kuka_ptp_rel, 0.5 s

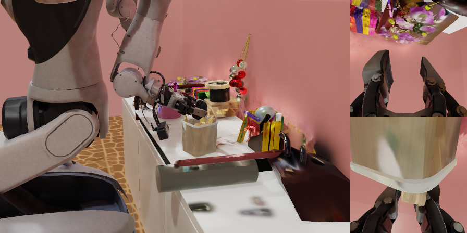R joints 3 -110 -81 -112 -52 2 88, 398 -175 124, 89 -25 -39, 27 96 0, 9. L joints -43 -82 95 -139 71 2 -42, 336 354 227, 52 30 -80, -50 86 -1, 40. Camera 49 -1295 466, 22 93 -29, 97 -23 0

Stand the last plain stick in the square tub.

R: PTP_REL {A1 -0.17, A2 -0.81, A3 -0.57, A4 0.14, A5 0.38, A6 0.85, A7 -0.03}
R: GRIP(20.9)
L: GRIP(40.3)
